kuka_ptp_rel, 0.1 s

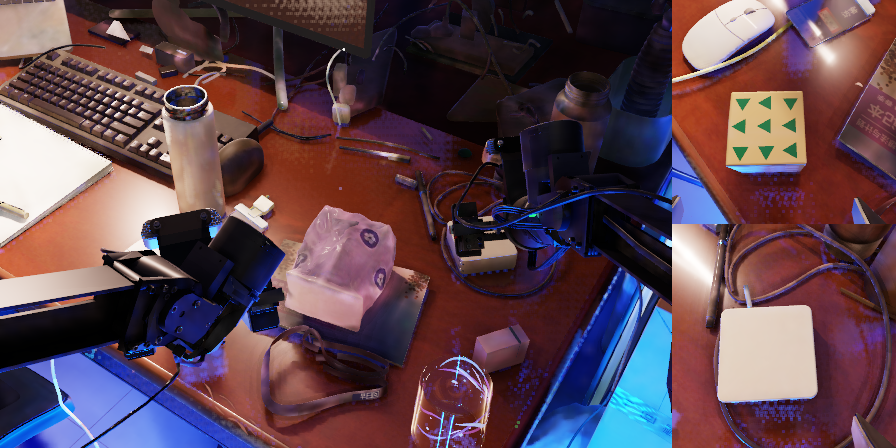R joints 12 119 96 -23 0 0, 557 -194 94, 66 14 -74, 20 -98 -1, 87. L joints -35 97 68 -29 -36 -45, 391 148 106, 66 24 -71, 34 -94 1, 83. Camera -129 -36 719, 74 5 -68, 7 -100 0

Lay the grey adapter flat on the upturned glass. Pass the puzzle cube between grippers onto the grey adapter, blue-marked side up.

R: GRIP(87.8)
L: PTP_REL {A1 -0.08, A2 -0.01, A3 -0.04, A4 -0.02, A5 -0.03, A6 -0.08}
L: GRIP(81.9)
